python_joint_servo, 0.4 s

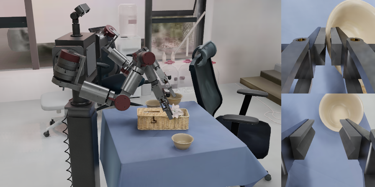R joints 160 -81 -103 -81 14 122 28, 514 -227 169, 44 0 -90, 0 -100 0, 33. L joints 41 80 -46 -97 -22 86 -73, 531 166 142, 56 -34 -76, -2 -92 40, 5. Camera 517 -1773 857, -10 93 -34, 99 11 0
right.servo_j([2.791, -1.416, -1.806, -1.408, 0.252, 2.135, 0.489])
right.gripper.move(0.033)
left.servo_j([0.708, 1.397, -0.806, -1.698, -0.384, 1.508, -1.277])
left.gripper.move(0.005)

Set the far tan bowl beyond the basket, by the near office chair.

right.gripper.move(0.034)
left.servo_j([0.521, 1.529, -0.776, -1.128, -0.307, 1.277, -1.371])
left.gripper.move(0.000)
